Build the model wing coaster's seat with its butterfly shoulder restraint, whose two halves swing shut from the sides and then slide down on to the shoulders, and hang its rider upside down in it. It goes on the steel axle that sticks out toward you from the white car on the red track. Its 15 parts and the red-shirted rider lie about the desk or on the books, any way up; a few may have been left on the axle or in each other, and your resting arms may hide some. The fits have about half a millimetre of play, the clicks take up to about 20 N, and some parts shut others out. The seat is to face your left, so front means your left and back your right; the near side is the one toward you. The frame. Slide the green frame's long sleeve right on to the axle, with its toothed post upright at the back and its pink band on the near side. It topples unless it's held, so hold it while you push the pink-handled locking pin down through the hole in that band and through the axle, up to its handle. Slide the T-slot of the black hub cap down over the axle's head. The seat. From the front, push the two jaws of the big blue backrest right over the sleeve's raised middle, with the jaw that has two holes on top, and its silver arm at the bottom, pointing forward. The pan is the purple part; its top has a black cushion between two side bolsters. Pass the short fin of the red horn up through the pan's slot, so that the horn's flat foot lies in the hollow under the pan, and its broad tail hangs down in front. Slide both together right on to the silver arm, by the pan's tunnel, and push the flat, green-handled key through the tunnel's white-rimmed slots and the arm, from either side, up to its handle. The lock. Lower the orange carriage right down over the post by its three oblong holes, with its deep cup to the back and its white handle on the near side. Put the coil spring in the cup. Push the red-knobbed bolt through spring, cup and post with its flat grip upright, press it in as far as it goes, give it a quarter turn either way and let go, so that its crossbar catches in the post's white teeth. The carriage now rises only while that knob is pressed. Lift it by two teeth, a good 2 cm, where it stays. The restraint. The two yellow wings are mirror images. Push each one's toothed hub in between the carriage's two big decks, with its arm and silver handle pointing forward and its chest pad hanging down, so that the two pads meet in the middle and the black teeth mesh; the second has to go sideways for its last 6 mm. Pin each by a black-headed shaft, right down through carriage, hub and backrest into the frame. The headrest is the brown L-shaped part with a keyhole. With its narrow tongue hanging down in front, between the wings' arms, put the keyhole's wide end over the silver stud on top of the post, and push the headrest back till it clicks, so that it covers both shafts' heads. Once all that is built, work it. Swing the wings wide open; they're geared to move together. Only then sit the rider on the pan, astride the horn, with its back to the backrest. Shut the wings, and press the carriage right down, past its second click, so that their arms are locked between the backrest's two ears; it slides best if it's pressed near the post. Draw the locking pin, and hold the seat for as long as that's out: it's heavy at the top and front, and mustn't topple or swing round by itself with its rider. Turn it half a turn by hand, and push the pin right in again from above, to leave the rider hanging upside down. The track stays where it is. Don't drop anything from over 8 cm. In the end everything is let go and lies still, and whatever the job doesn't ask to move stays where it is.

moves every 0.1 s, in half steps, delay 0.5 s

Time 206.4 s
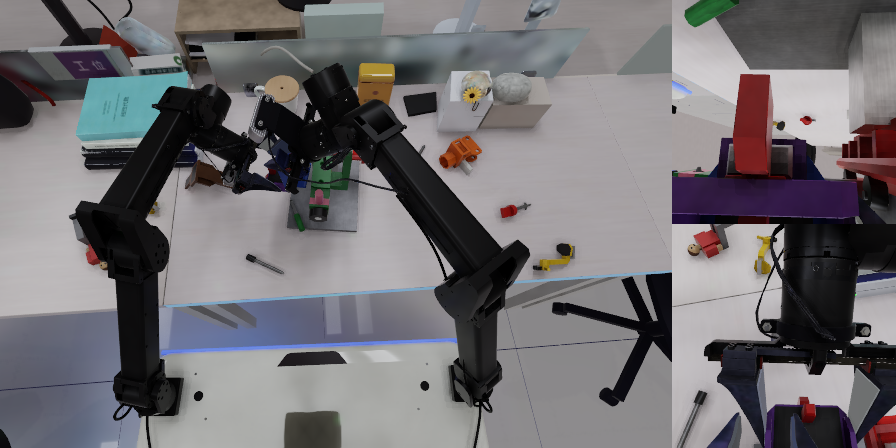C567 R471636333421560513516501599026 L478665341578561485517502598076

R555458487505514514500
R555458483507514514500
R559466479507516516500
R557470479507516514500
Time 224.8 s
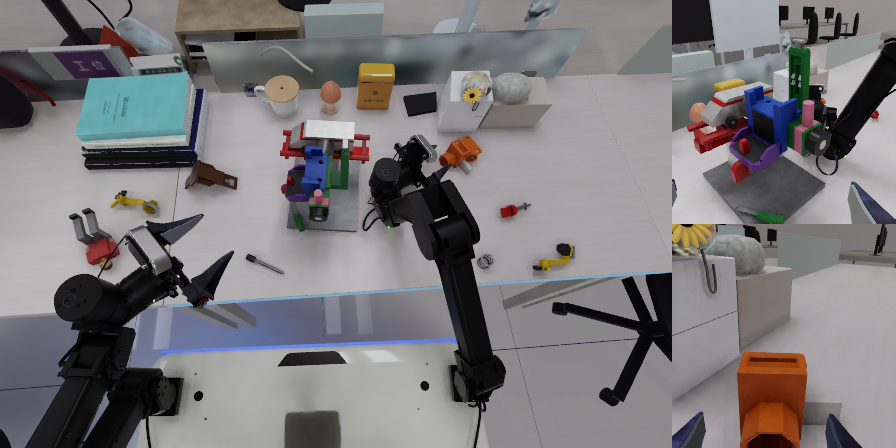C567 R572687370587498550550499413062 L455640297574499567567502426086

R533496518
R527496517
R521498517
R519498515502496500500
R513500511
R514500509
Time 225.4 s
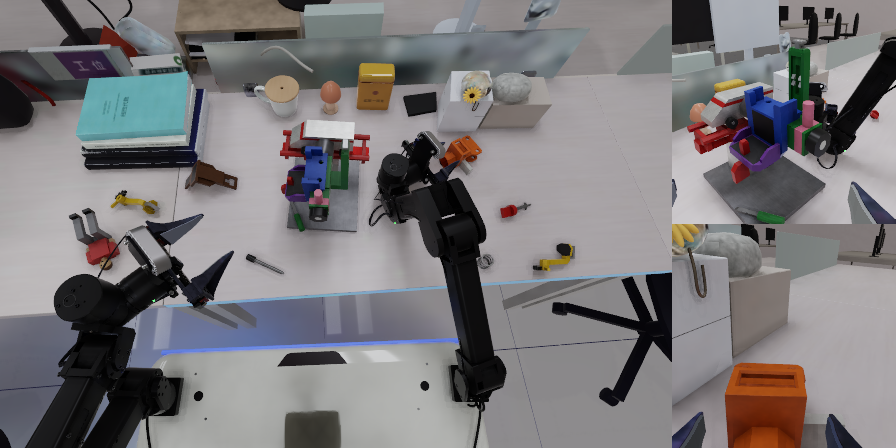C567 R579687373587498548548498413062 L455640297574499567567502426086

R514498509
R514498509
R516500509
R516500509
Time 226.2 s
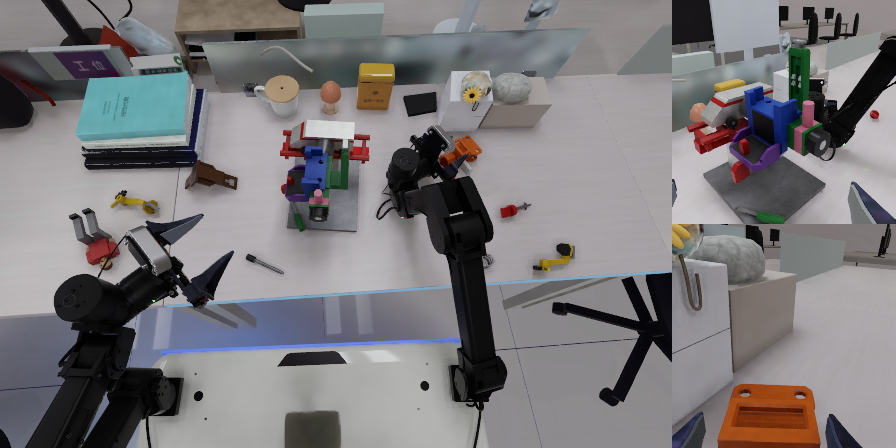C567 R584687377586498551551498414062 L455640297574499567567502426086

R502500500502498502460
R500500502502498500460
hold
hold
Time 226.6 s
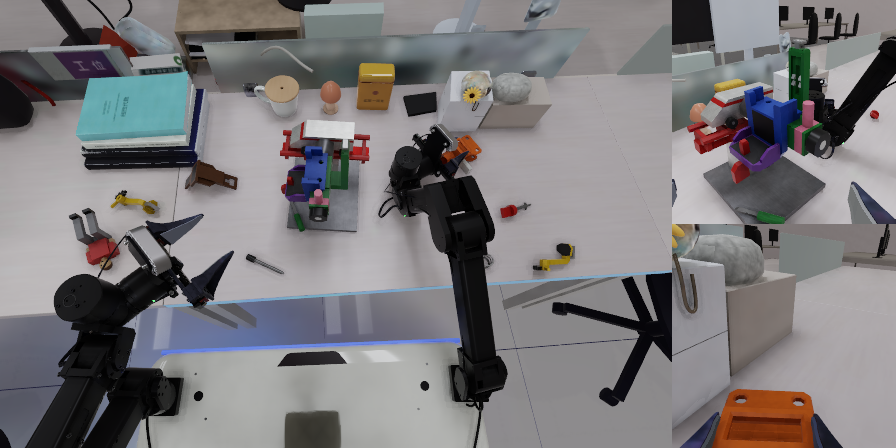C567 R585687378586498550550498414046 L455640297574499567567502426086

hold
hold
hold
R502472500
R502442500
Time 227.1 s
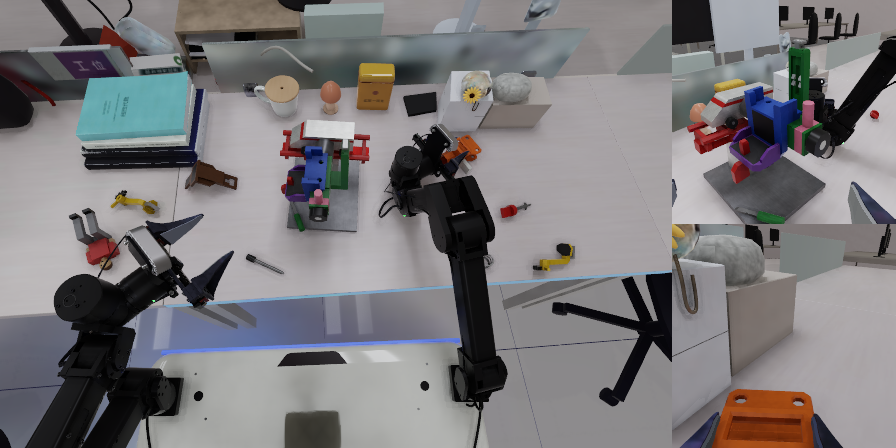C567 R585687378586498551551498414046 L455640297574499567567502426086

R496418500506496504490
R488408497514488509490
R478436495519480513490
R474458493523476517490
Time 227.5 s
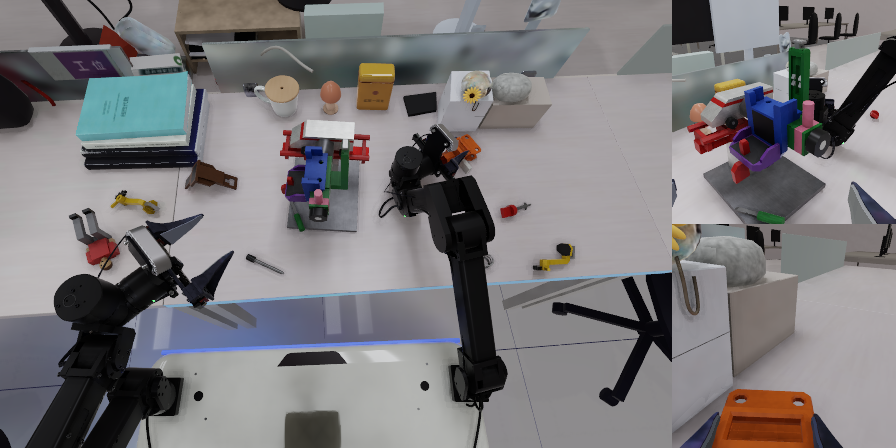C567 R585686378586498551551498414046 L455640297574499567567502426086

R470468490525472519490
R466466490527472521490
R467464488527472523490
R467464486527472525490
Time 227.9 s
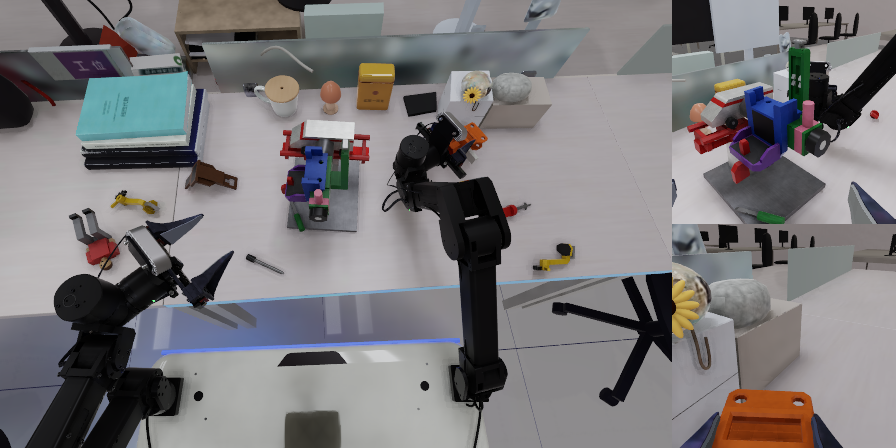C567 R584672377582498557557506418046 L455640297574499567567502426086

R469464488527472525490
R466466490525472527490
R466466494523472529490
R466468496521472529490
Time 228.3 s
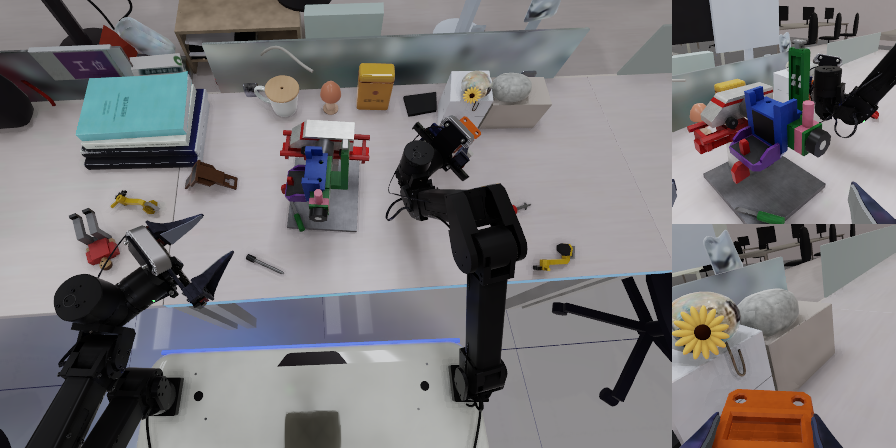C567 R579669375571500570568524431046 L455640297574499567567502426086

R466472498519472529490
R468474500517472529490
R468472504516472531490
R468472506514472533490
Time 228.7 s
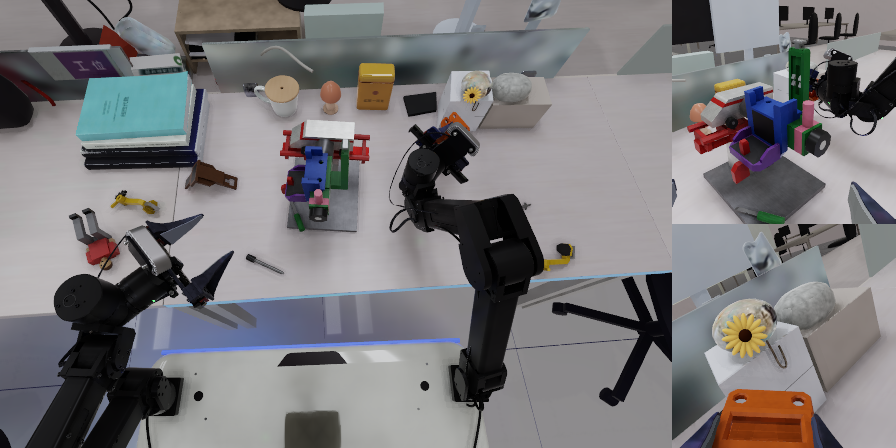C567 R573664373557500582573545449046 L455640297574499567567502426086

R468472506512472533490
R470472508510474533490
R472470509508474532490
R470470508508474532490
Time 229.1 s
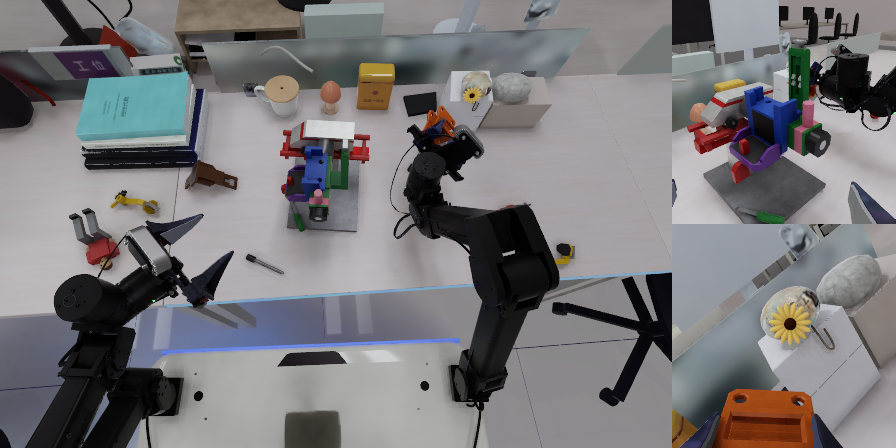C567 R566661373541502591571562467046 L455640297574499567567502426086

R470468508508474534490
R470466506506474534490
R470464504504474534490
R470462502504474534490
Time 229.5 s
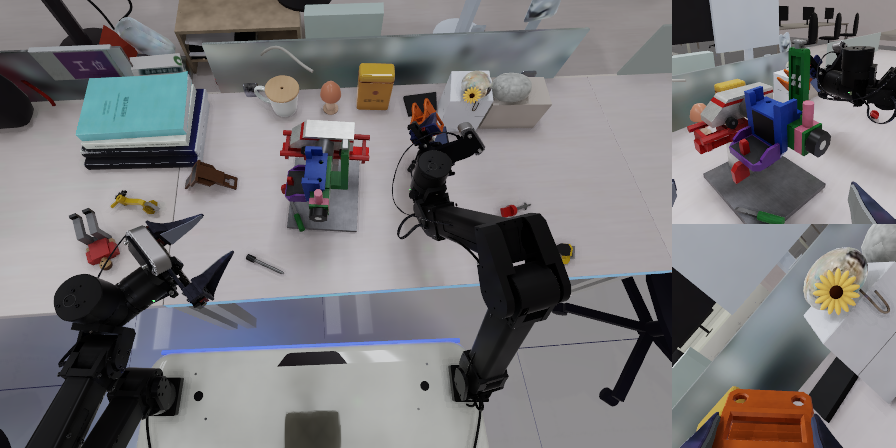C567 R559658375523504597561577482046 L455640297574499567567502426086

R468464498502474534490
R470464496500474534490
R470462494498474536490
R470462492498476536490
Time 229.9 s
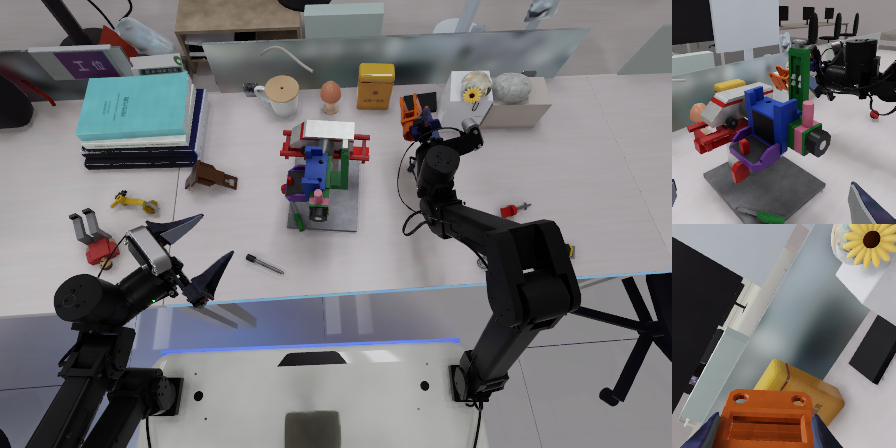C567 R553655376505506600544589492046 L455640297574499567567502426086

R470464490496476534490
R471464488494476534490
R482468491497484522490
R492474498501494510490
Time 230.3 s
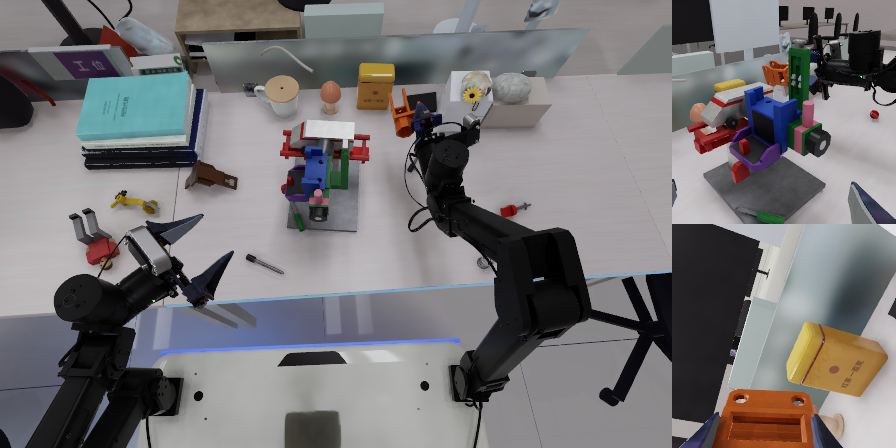C567 R548652375487508599524597495046 L455640297574499567567502426086

R500480500
R502480502
R502480502506502500490
R502480502506502500490
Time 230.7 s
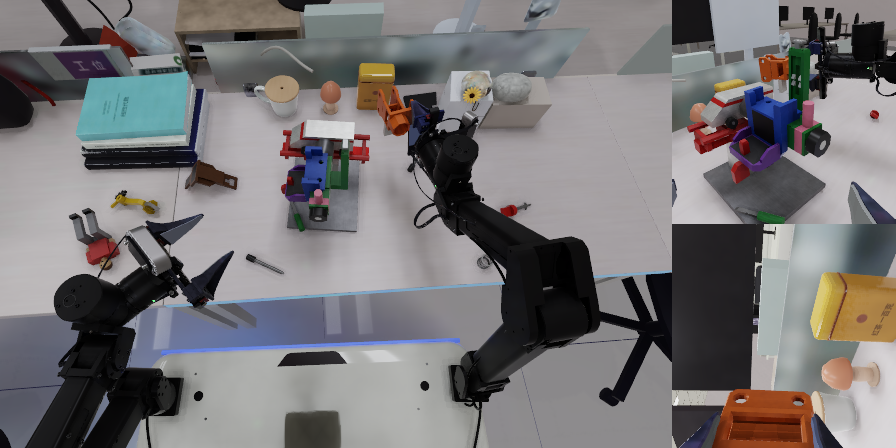C567 R542649373471509595505600492046 L455640297574499567567502426086

R502484500
R502486500
R502490500
R502496502
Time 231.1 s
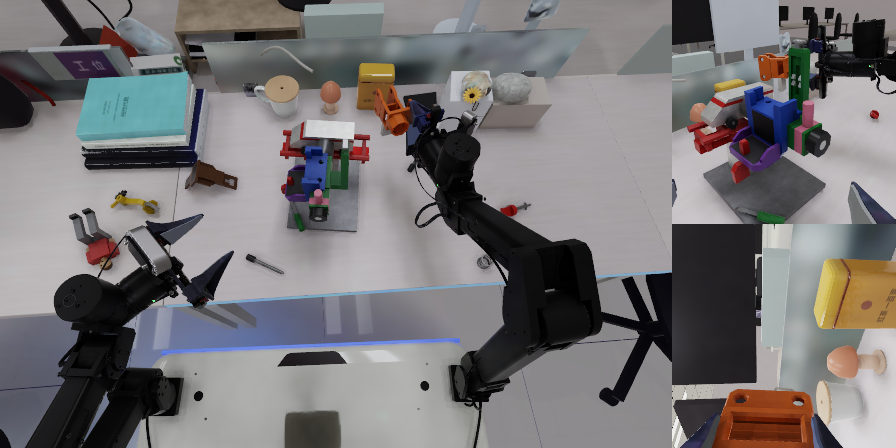C567 R542649373470509595504600491046 L455640297574499567567502426086

R500498500
hold
hold
hold
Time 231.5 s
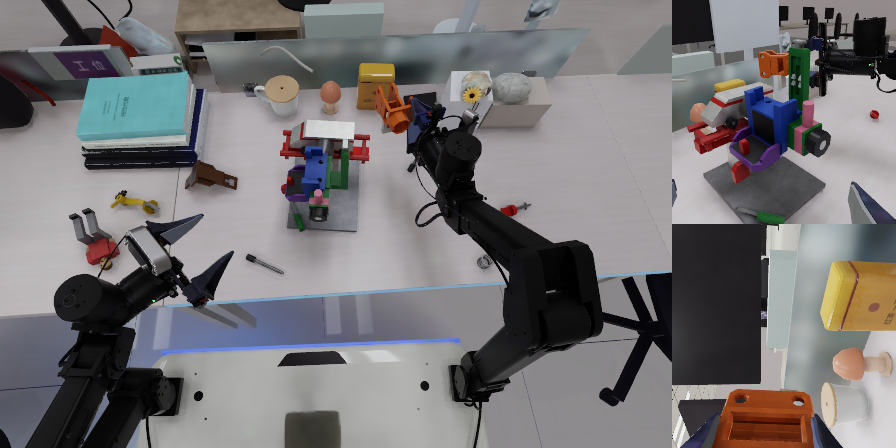C567 R542647373471508595504600493046 L455640297574499567567502426086

R490494493495490510490
R479488485491480522490
R471484478484474531490
R469484476482472533490
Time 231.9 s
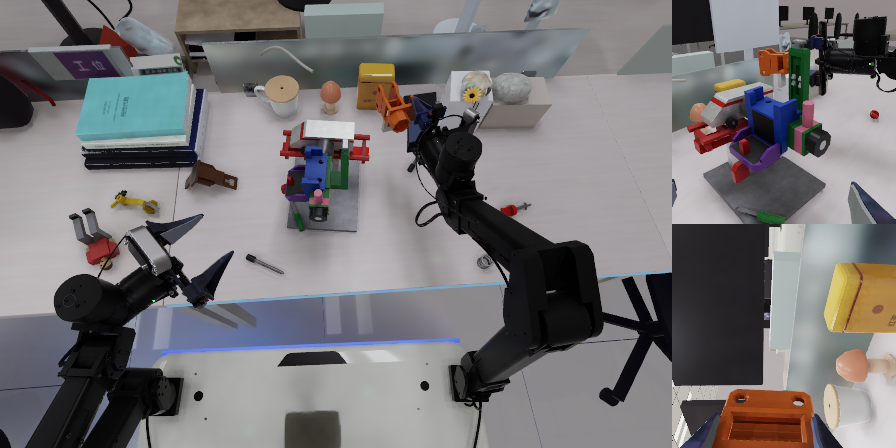C567 R542646373471507595503600494046 L455640297574499567567502426086

R469488474480472533490
R471488472478472531490
R472488468476472531490
R474486467476474531490
R474486465474474529490
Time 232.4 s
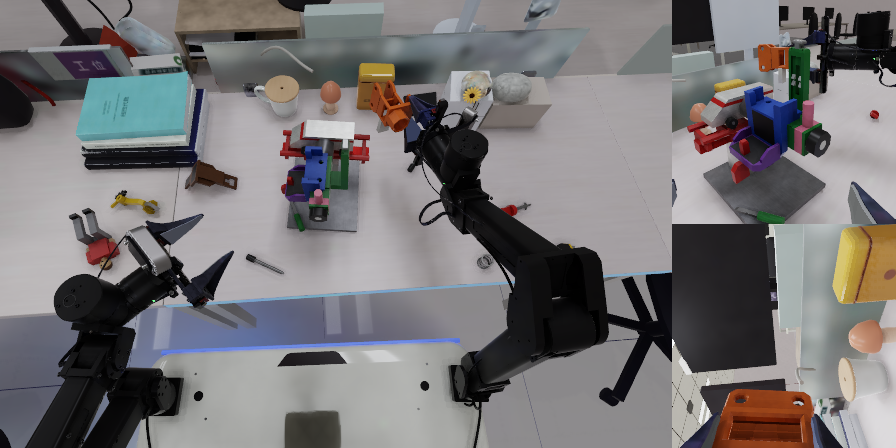C567 R538642370456507590487598486046 L455640297574499567567502426086

R476486465472472529490
R476486463470472529490
R476488461471472527490
R474488461469472524490
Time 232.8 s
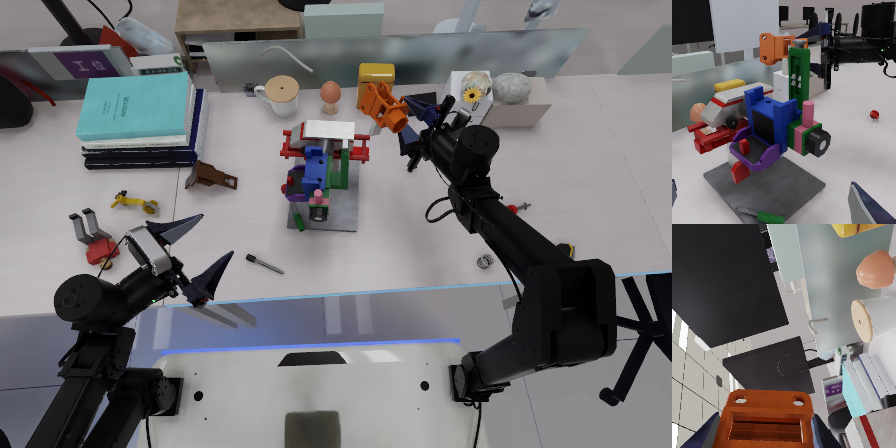C567 R534639365443507582474593473046 L455640297574499567567502426086

R474488461469474524490
R472486463467474524490
R472486463467472522490
R468486464465472522490
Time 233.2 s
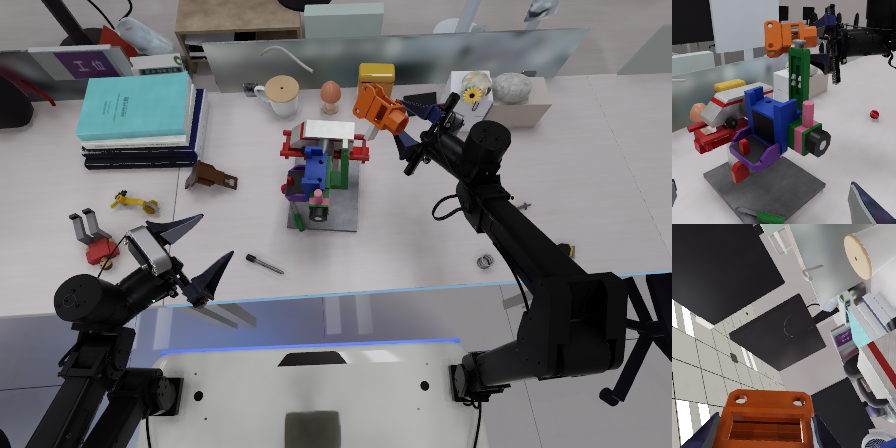C567 R530635359430508571464582455046 L455640297574499567567502426086

R468486464465472520490
R466486466463472518490
R464488468461472518490
R459490470459472516490
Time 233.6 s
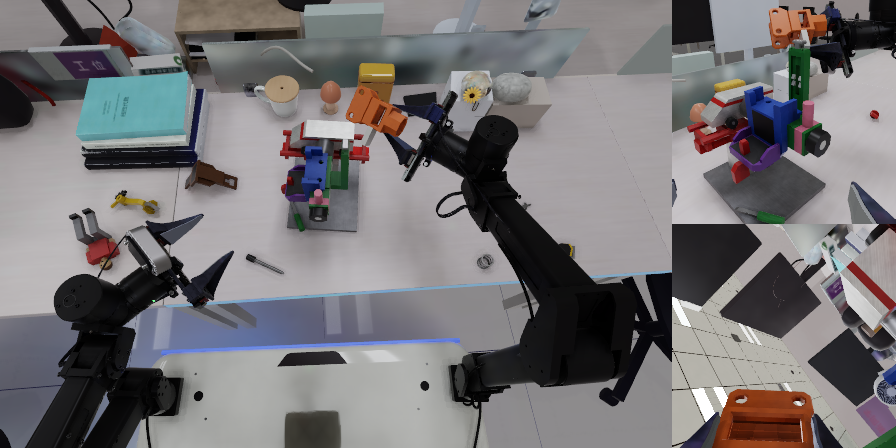C567 R525631352418508557462567437046 L455640297574499567567502426086

R457494472459472514490
R457494472459472512490
R457492472457472512490
R459492472457472510490
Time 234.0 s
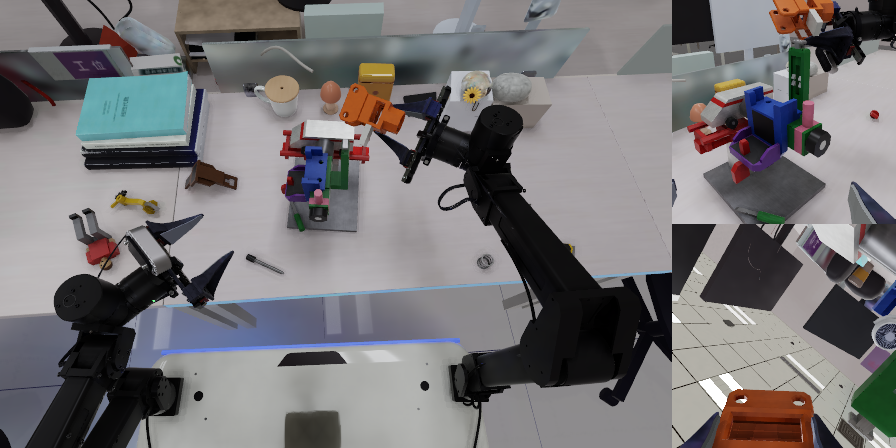C567 R519626346409506541467548419046 L455640297574499567567502426086

R459492472458472508490
R475500481470480504490
R479508481470482502490
R477510481468482502490
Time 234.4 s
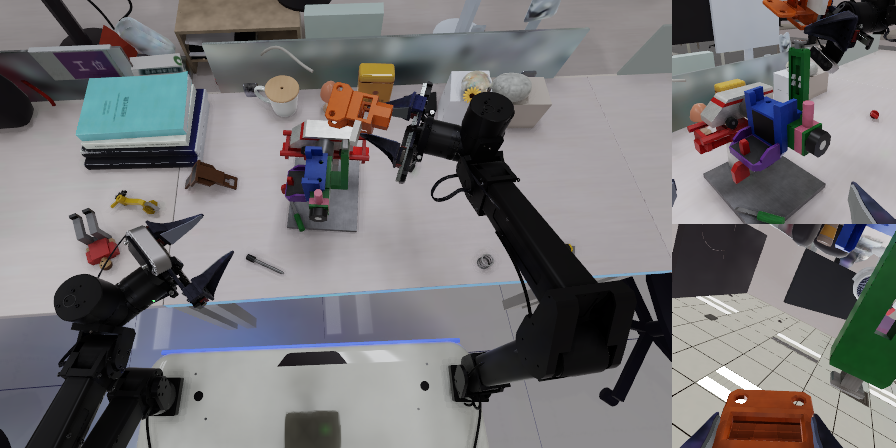C567 R512622342404505526476530408046 L455640297574499567567502426086

R481510483474484501490
R489520489484490499490
R496528496490496499490
R498530496490496499490
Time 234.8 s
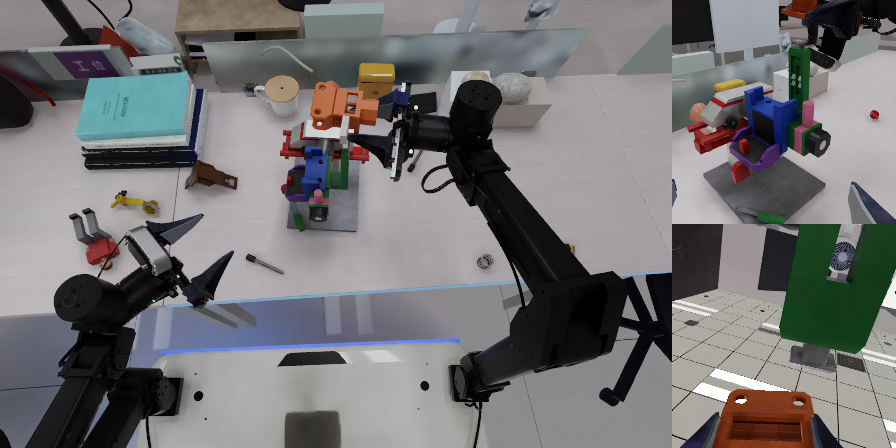C567 R507620339401504513487513402046 L455640297574499567567502426086

R496528498490496499490
R496526496492496500490
R496528496492496500490
R498528496492496500490
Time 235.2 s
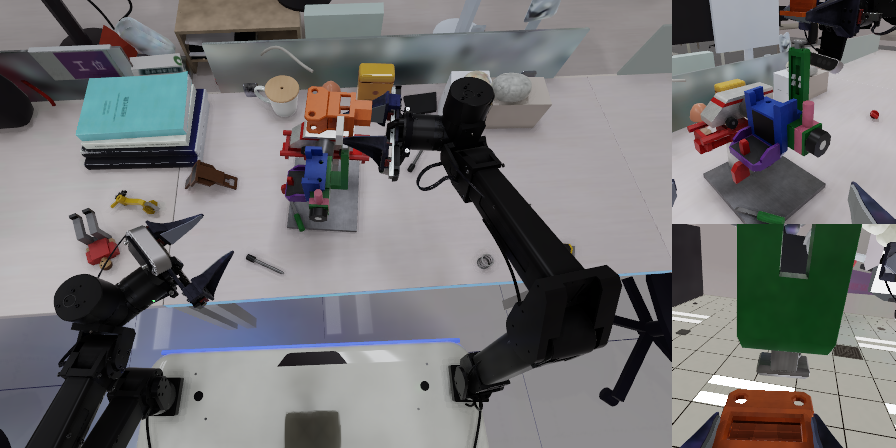C567 R504621337400504507493506400046 L455640297574499567567502426086

R498522496492496500490
R498516496492496500490
R498512496494496498490
R498512496492496498490
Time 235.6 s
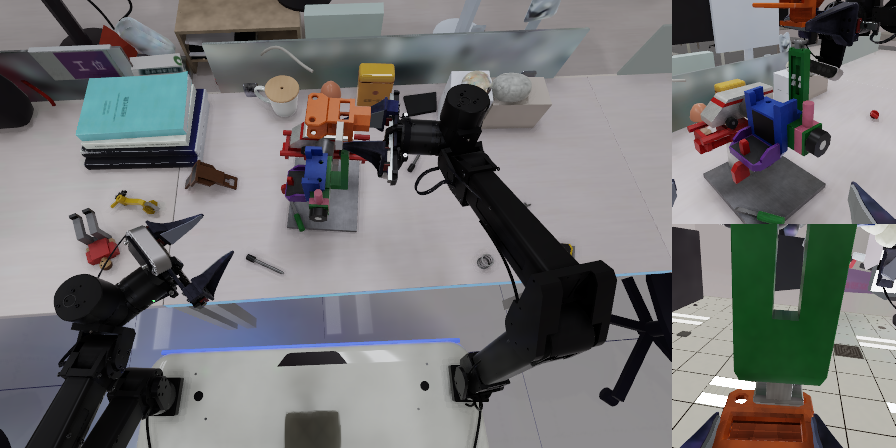C567 R504624337400504507493505400046 L455640297574499567567502426086

R498512496492496500490
R498510496494498500490
R498508498
R498506498
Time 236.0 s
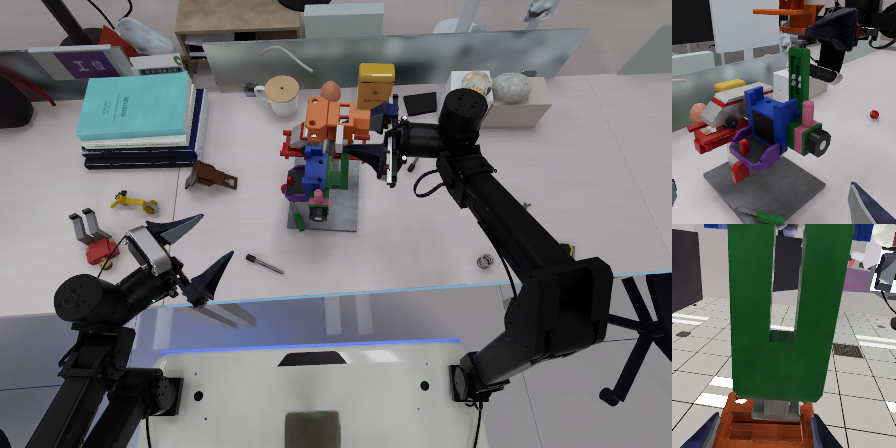C567 R504625337400504507494504400046 L455640297574499567567502426086

R500506500
R500504500
hold
hold
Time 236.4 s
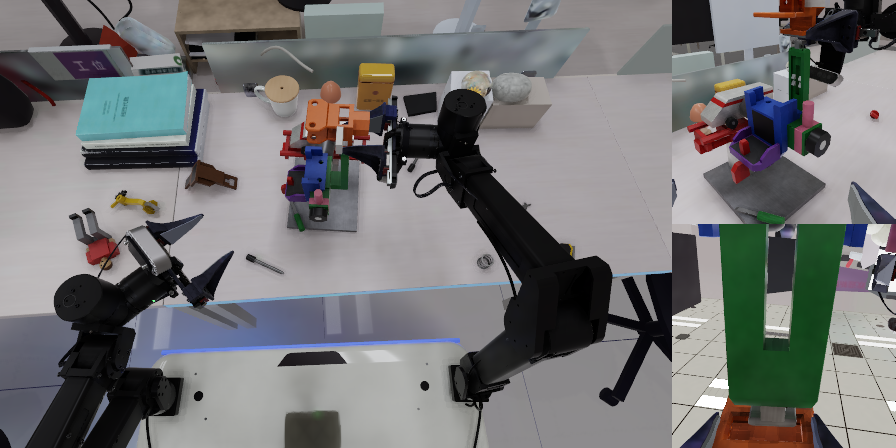C567 R504626336400504506494503400046 L455640297574499567567502426086

hold
R504498498
R508496496502500502490
R506498496
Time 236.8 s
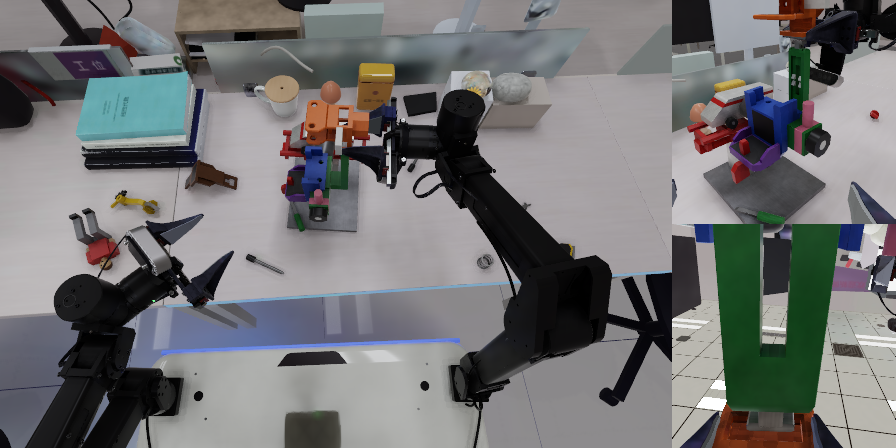C567 R504627336400505506494502400046 L455640297574499567567502426086

R504492496
R502494498
R502500498
R502502498
R502504500
R502506500
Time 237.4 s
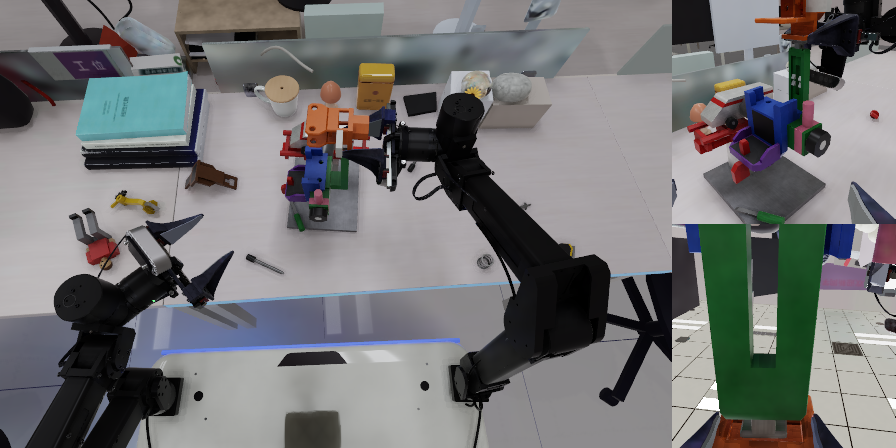C567 R504628335400504505495501400046 L455640297574499567567502426086

R502508500
R502512500
R502514502
R502516504
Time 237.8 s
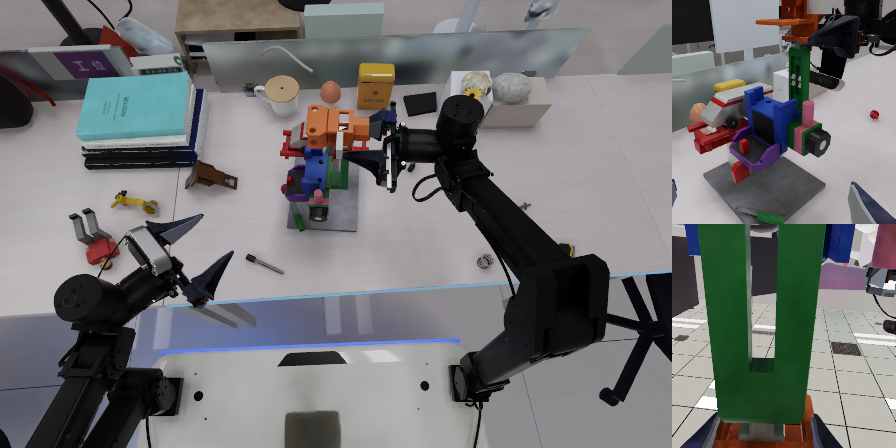C567 R504628335400504505495502400046 L455640297574499567567502426086

R502520504
R502524504
R500526504494500498490
R498530504492500498490
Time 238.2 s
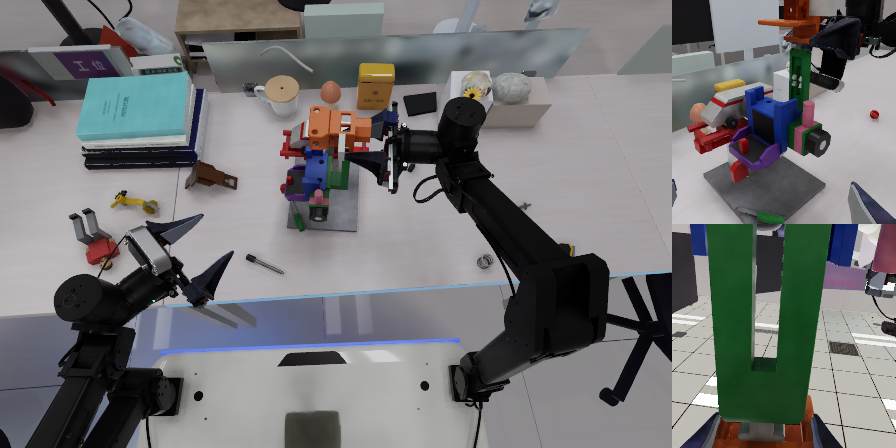C567 R505629335400503505495504400046 L455640297574499567567502426086

R498536504490502497490
R498542504490502497490
R498546504488502497490
R500500500500500500490
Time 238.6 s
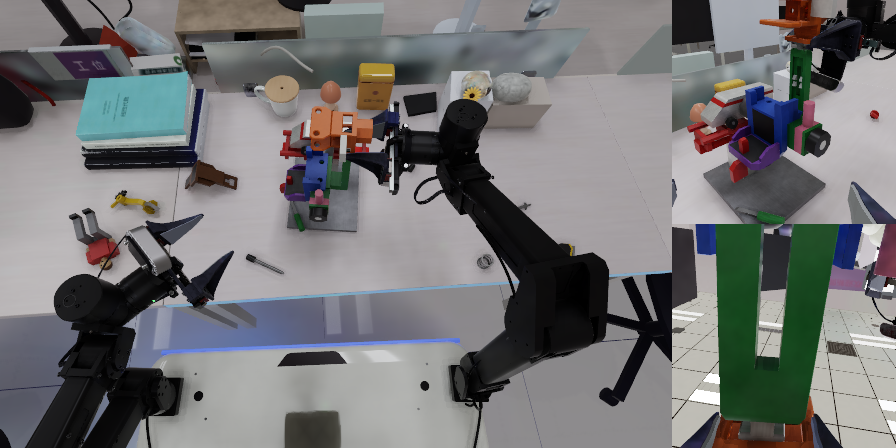C567 R506629335400502505495507400046 L455640297574499567567502426086

R500500500500500500490
R500510502
R500508502
R496508504486502497490
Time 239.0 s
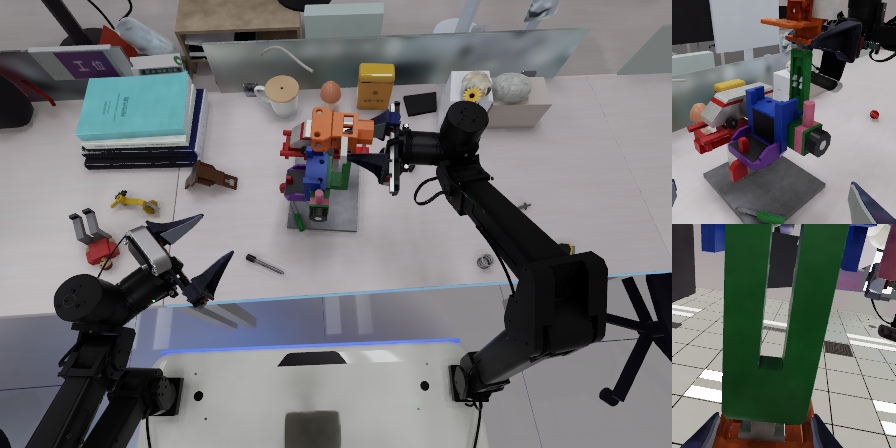C567 R506629335400501505495511401046 L455640297574499567567502426086

R494508504476502495490
R494508504480502495490
R496508502488502497490
R498512504494504498490
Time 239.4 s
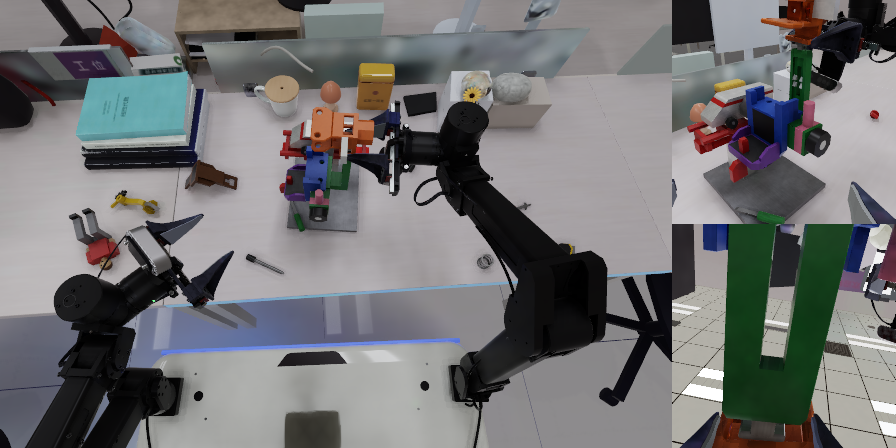C567 R506629335400501505495511401046 L455640297574499567567502426086

R498516504
R498518504
R498522504
R498526504
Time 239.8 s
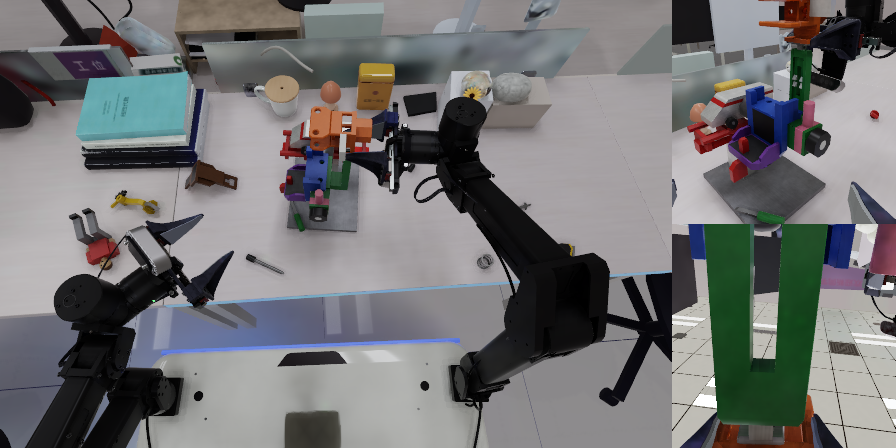C567 R505629335400503504496502400046 L455640297574499567567502426086

R498532504494502498490
R498538504492502498490
R498542502490502497490
R498548504488502497490
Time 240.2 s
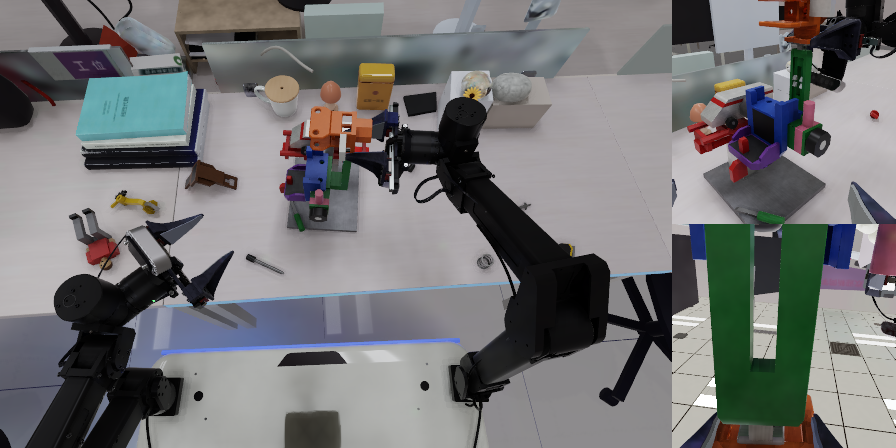C567 R505629335400503505495504400046 L455640297574499567567502426086

R498548504484500497490
R498552504482500495490
R498558504478502495490
R498564504478502495490
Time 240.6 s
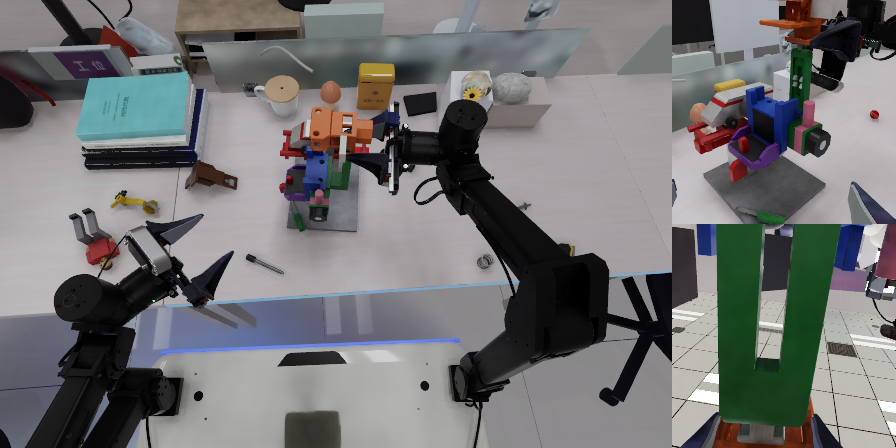C567 R506629335400502506494509401046 L455640297574499567567502426086

R500500500500500500490
R500500500500500500490
R500512502
R500512502
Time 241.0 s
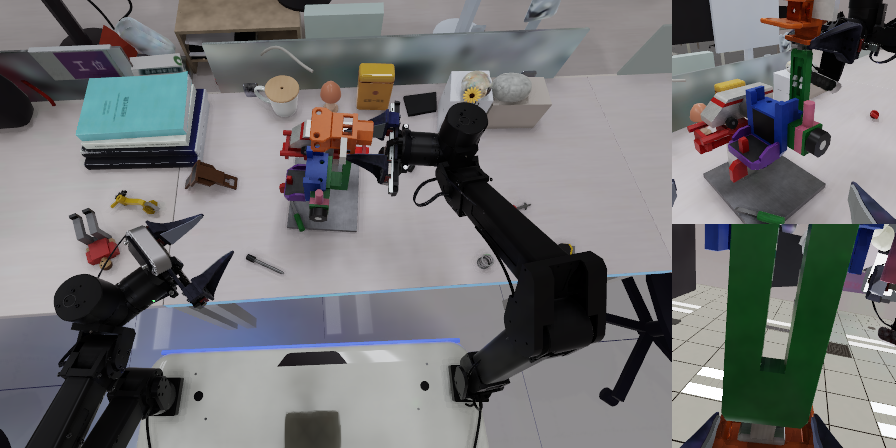C567 R506629335400501506494513401046 L455640297574499567567502426086

R500512502
R500510502488500497490
R498510504482500495490
R498508504476500495490
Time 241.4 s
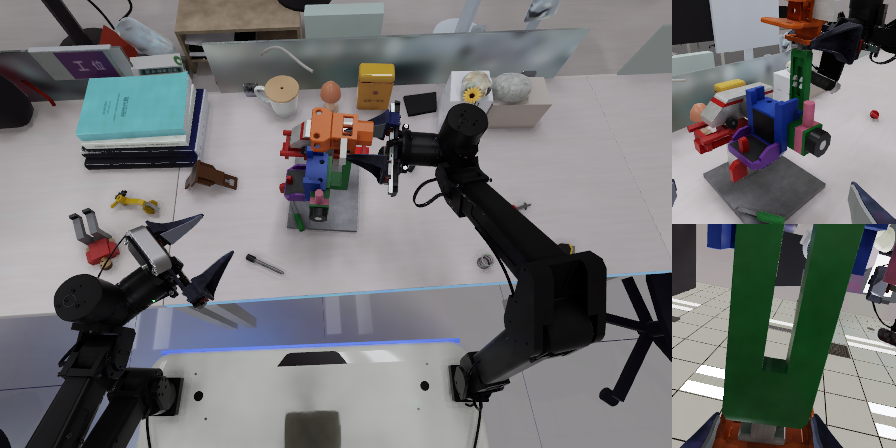C567 R506629335400501506494514401046 L455640297574499567567502426086

R498508504476502495490
R498506504484502495490
R498506504490502497490
R500506504
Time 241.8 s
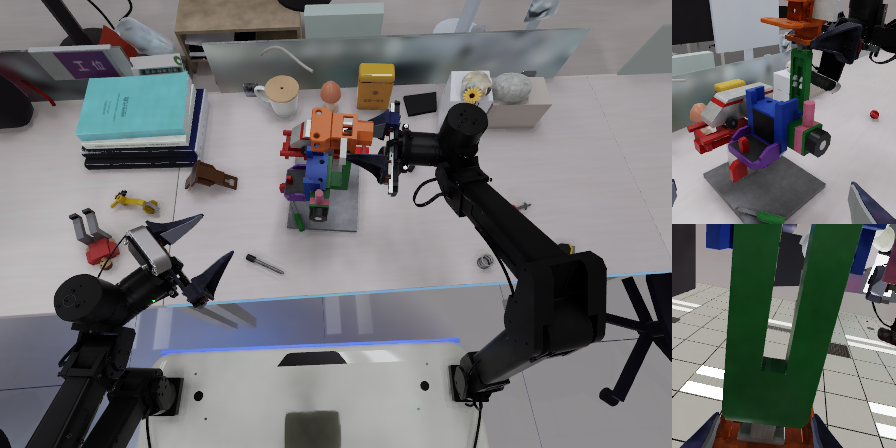C567 R505629335400502505495509400046 L455640297574499567567502426086

R498506502
R498506502
R500506504
R500506504
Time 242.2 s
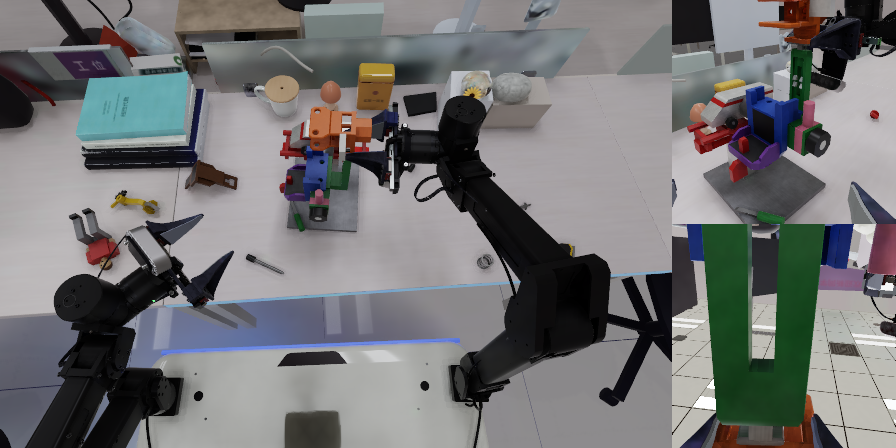C567 R505629335400504504496502400046 L455640297574499567567502426086

R498504502
R500504502
R500504502
R500504502
R500504502
R500498502
R500494502
R500496502
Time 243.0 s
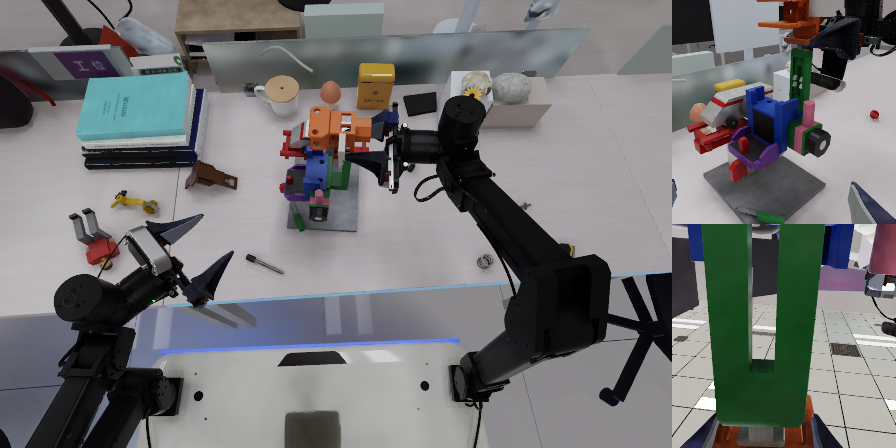C567 R505629335400504505495502400046 L455640297574499567567502426086

hold
R500496502
R500496502
R500496502
hold
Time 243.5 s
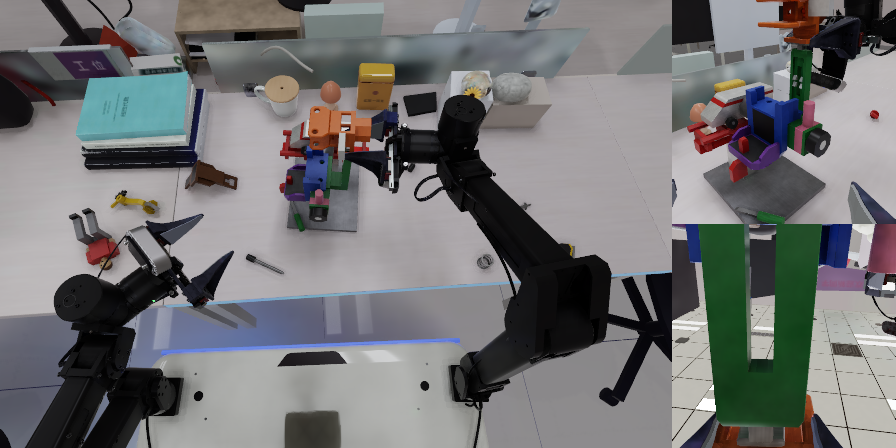C567 R505629335400505505495500400046 L455640297574499567567502426086

hold
hold
hold
hold
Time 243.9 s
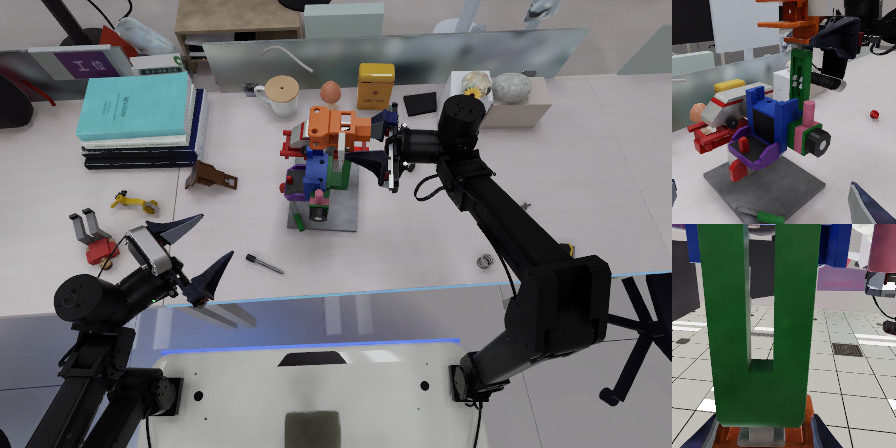C567 R505629335400505505495500400046 L455640297574499567567502426086

hold
R502488498506500500490
R502478496512500503490
R502480494510498503490
R502482492510498503490
R503484490508496502490
R501484490508496502490
R501484490508496502490
R502486492508496500490
